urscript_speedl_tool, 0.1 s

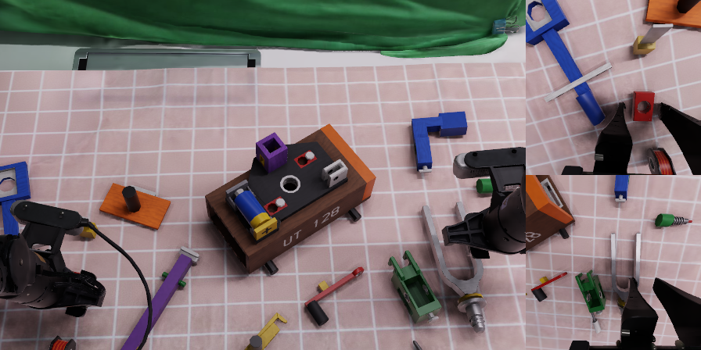R 280 798 355, -3 98 19, 99 1 11, 34. L -257 845 310, 7 97 25, 97 0 -25, 53. Camera 861, 0 87 49, 100 0 0

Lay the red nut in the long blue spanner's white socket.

speedl(in_tool([0.000, 0.000, 0.000, 0.00, 0.00, 0.00]), a=5) # right
rq_move(170) # right
speedl(in_tool([0.000, 0.000, 0.000, 0.00, 0.00, 0.00]), a=5) # left
rq_move(118) # left
